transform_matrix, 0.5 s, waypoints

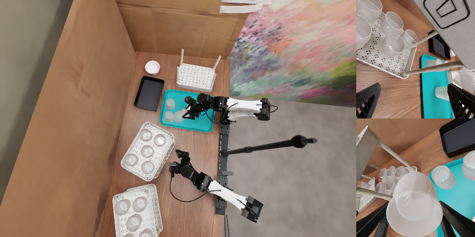R 305 -214 223, 80 28 -53, -8 -83 -55, 59. L 328 65 207, 63 -56 -54, -7 -73 68, 90. Camera 314 125 1310, 3 -27 -96, -99 -11 0
right matrix: 0.598 -0.078 0.798 0.305 -0.483 -0.829 0.281 -0.214 0.640 -0.553 -0.534 0.223; gripper: 0.059
left matrix: 0.774 -0.067 0.629 0.328 0.392 -0.729 -0.561 0.065 0.496 0.681 -0.538 0.207; gripper: 0.090

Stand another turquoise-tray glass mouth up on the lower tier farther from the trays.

right matrix: 0.494 0.231 0.838 0.273 -0.636 -0.561 0.529 -0.120 0.592 -0.795 -0.130 0.260; gripper: 0.041
left matrix: 0.884 0.135 0.448 0.255 0.460 -0.417 -0.784 0.037 0.081 0.899 -0.430 0.313
